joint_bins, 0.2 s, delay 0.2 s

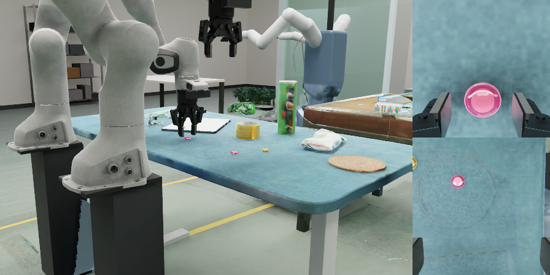R joints 0 -41 0 -153 0 112 46, 331 -253 307, 0 1 -100, -100 3 0, 85. L joints -19 18 -11 -143 10 159 7, 395 -1 29, 0 0 -100, -100 3 0, 45. Camera -483 -1158 326, 63 75 -22, 77 -64 0

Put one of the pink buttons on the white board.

128 128 128 128 128 128 128 255 127 131 129 129 130 130 127 136
